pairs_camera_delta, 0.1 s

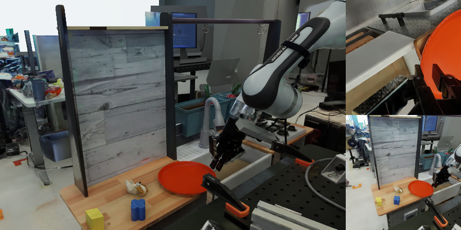R 141 164 800, -43 89 17, -86 -34 -39, 22. Camera 454, 0 -95 -32

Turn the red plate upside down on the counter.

position x=+1 y=-5 z=+7 rotation rx=-0.7 ry=-0.9 rz=+1.0 grip=+1
